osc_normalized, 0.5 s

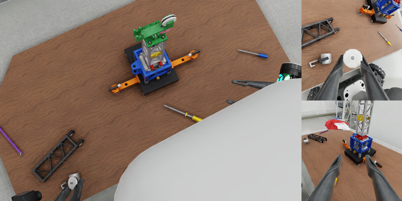R 197 -159 155, 68 73 -2, 73 -68 4, 35. L 182 194 112, 60 -58 -55, -28 -79 54, 23. Camera 151 45 817, 15 -8 -99, -45 -89 0

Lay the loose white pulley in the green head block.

[-0.033, 0.178, -0.032, 0.050, -0.097, 0.118, -0.80, -0.001, -0.153, 0.042, -0.159, 0.048, -0.079, 1.00]
